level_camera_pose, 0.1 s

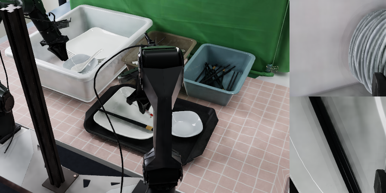R -8 732 859, -10 99 6, 76 4 65, 12. L -317 674 1103, 39 92 -7, 80 -38 -47, 10. Camera 802, 0 62 78, 100 1 0
R498683465490599506576504565012 L421669526539592493580462453010

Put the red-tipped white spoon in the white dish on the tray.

R509680455496600506599504513000
